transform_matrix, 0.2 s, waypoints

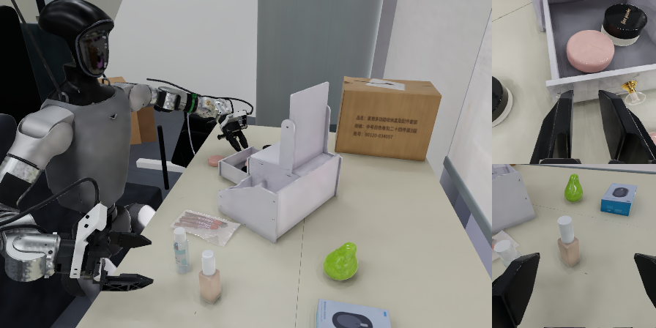R 283 -288 144, 81 50 -31, 50 -86 -7, 80. L 267 336 48, 65 -53 -55, -62 -78 2, 21. Camera 561 -673 566, -24 85 -48, 96 27 0
right matrix: 0.306 0.501 0.809 0.283 0.097 -0.862 0.497 -0.288 0.947 -0.074 -0.313 0.144; gripper: 0.080
left matrix: 0.439 -0.622 0.648 0.267 -0.331 -0.783 -0.527 0.336 0.835 0.016 -0.550 0.048; gripper: 0.021

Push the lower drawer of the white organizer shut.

left matrix: 0.458 -0.599 0.657 0.293 -0.326 -0.800 -0.503 0.320 0.827 0.017 -0.562 0.038; gripper: 0.020
